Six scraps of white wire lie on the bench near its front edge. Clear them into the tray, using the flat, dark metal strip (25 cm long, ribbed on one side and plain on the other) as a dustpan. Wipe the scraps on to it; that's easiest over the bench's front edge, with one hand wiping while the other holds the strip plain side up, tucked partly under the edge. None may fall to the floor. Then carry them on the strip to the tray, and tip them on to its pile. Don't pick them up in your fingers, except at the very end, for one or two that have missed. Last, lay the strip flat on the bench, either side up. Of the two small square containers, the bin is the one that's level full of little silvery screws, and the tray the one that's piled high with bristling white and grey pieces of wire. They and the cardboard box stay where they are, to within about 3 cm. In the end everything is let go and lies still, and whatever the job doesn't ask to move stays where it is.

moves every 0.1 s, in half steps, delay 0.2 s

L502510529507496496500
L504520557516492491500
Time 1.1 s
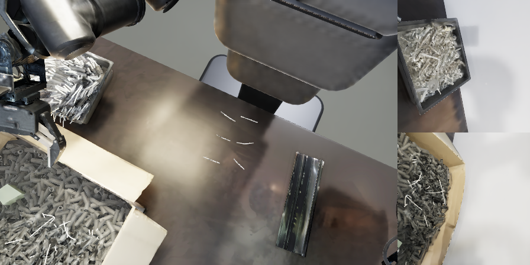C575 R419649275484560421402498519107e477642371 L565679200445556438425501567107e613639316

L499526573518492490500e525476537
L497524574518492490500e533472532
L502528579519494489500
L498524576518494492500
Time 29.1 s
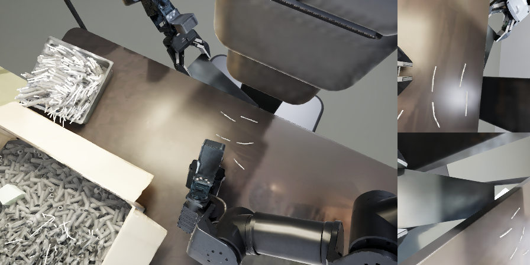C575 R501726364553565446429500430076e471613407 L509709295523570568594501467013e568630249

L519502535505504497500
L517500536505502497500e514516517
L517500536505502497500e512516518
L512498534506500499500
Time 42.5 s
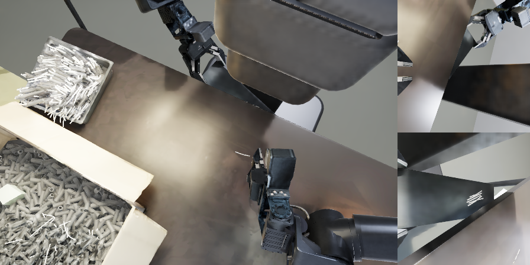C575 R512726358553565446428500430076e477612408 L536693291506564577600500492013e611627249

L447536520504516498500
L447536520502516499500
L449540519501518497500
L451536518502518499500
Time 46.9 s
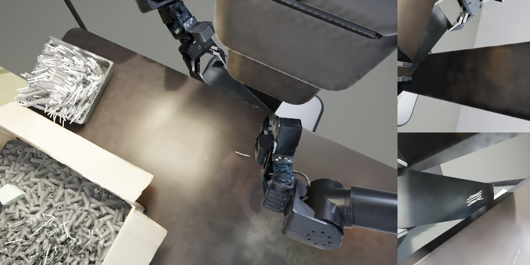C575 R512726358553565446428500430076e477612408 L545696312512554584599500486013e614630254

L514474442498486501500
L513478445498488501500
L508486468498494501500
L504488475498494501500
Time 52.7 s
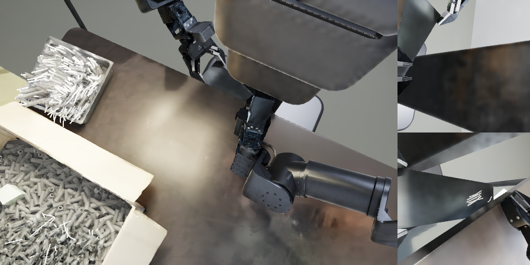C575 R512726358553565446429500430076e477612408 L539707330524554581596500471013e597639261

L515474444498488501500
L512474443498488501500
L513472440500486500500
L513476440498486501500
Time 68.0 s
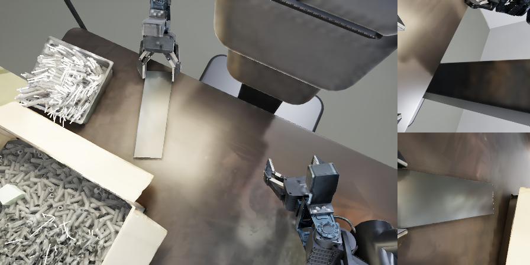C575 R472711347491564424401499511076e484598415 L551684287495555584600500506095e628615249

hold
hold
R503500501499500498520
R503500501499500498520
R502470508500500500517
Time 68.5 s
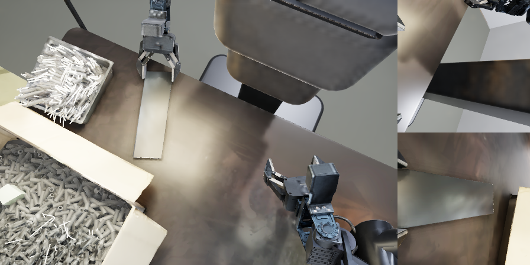C575 R472711346492564423401499511076e484598415 L551684287495555584600500506095e628615249

R501438515500500500505
R503424526
R505424529
R504454520
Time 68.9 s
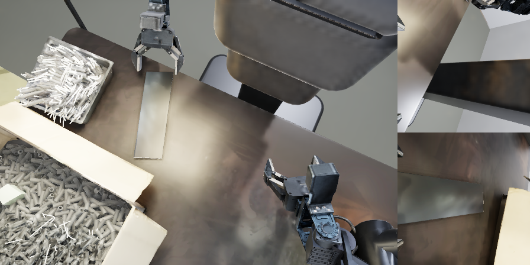C575 R472703347491563423401499511095e484592417 L551684287495555584600500506095e628615249

R504484511
hold
hold
hold
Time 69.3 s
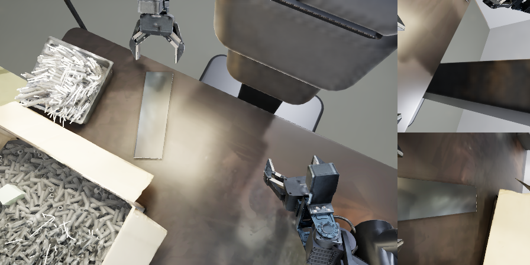C575 R472695350492563423401500511095e483583419 L551684287495555584600500506095e628615249

hold
hold
hold
hold
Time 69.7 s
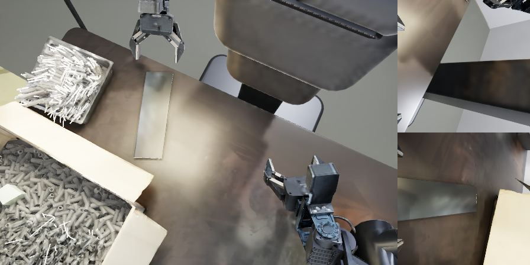C575 R472695350492563423401500511095e483583419 L551684287495555584600500506095e628615249

hold
hold
hold
hold
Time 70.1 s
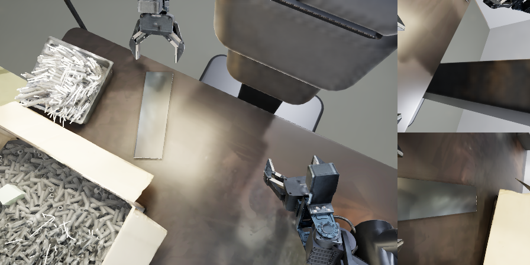C575 R472695350492563423401500511095e483583419 L551684287495555584600500506095e628615249

hold
hold
hold
hold
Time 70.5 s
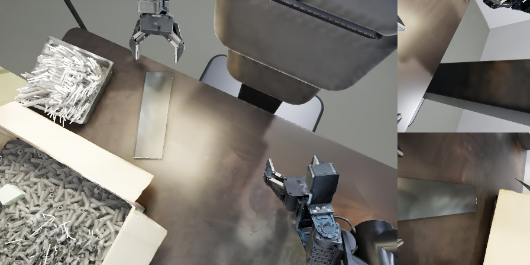C575 R472695350492563423401500511095e483583419 L551684287495555584600500506095e628615249

done
